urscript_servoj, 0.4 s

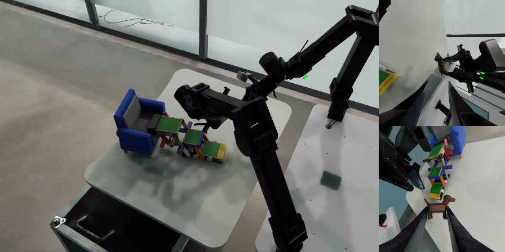R joints 17 85 30 17 -30 16, 312 -99 145, 48 69 -55, 47 -73 -50, 39. L joints -27 128 104 -59 54 -8, 334 -32 171, -32 -75 -57, -21 -53 82, 40. Camera 58 757 1024, 32 -58 -75, -88 -48 0
servoj([0.3045, 1.4786, 0.5231, 0.3044, -0.5187, 0.2739]) # right
rq_move(150) # right
servoj([-0.4709, 2.2349, 1.8155, -1.0253, 0.9508, -0.1455]) # left
rq_move(146) # left

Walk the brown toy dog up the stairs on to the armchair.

rq_move(255) # right
servoj([-0.4584, 2.2976, 1.8167, -0.9632, 1.0973, -0.4093]) # left
rq_move(148) # left
